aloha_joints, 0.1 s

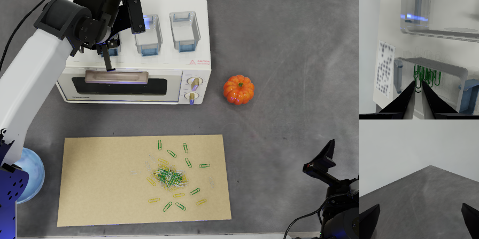R joints -35 2 10 -10 -12 18, 210 -403 197, 91 -40 -7, -41 -86 -30, 88. L joints -29 119 129 -64 -16 56, 481 100 243, 61 -3 -80, -78 -18 -59, 6. Camera -5 2 857, 41 -8 -91, -3 -100 7
[-0.500, 2.082, 2.251, -1.125, -0.274, 0.975, 0.07, -0.615, 0.043, 0.180, -0.180, -0.208, 0.320, 1.00]

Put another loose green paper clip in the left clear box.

[-0.497, 2.084, 2.253, -1.111, -0.281, 0.972, 0.00, -0.615, 0.043, 0.180, -0.180, -0.208, 0.320, 1.00]
